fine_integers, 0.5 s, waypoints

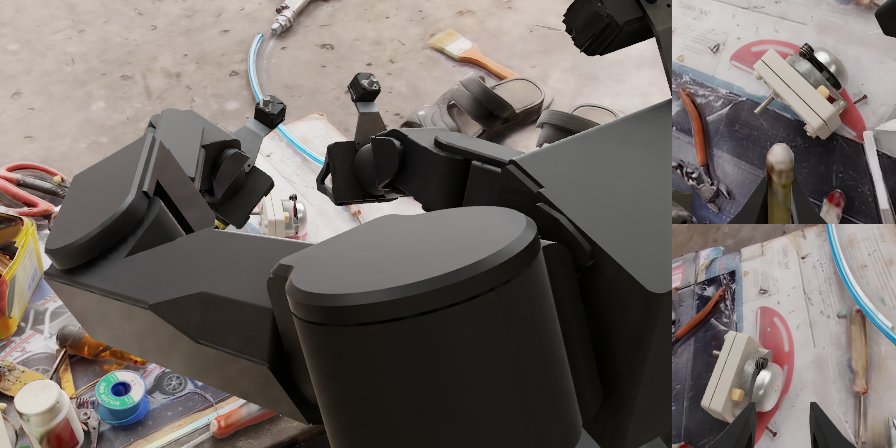R 600 -81 92, 73 17 -66, -4 -96 -29, 29. L 616 37 94, 36 -35 -86, -89 -41 -20, 11. Camera -296 421 945, 65 -37 -67, -49 -87 0
59960,-8109,9184,-26458,2216,-11338,2877,61593,3654,9373,24389,-16495,7869,1118

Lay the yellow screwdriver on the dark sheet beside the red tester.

61513,-11894,5648,-29570,504,-10366,2946,60163,6230,6091,23750,-21443,8236,695
